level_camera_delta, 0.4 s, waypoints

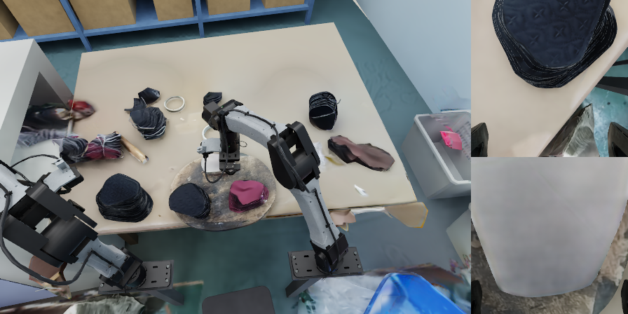R -30 813 513, 0 100 0, -1 0 100, 97. L -474 710 321, 29 92 28, 69 0 -73, 84. Camera 861, -1 84 54, 100 2 0

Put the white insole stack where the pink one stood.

R486519499500498499501 L500500500500500500499
